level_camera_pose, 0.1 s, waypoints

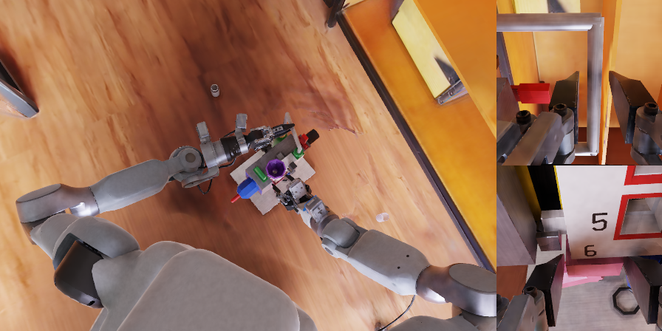R 92 1273 231, -49 61 62, 78 -1 62, 44. L 112 1083 339, 94 0 34, 0 -100 1, 22. Camera 1427, 0 98 21, 100 0 0
R523818308451561562578499562044 L528771335594500534500400501022

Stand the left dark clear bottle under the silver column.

R531812300451561562578499563044 L515774333594501533501400500025
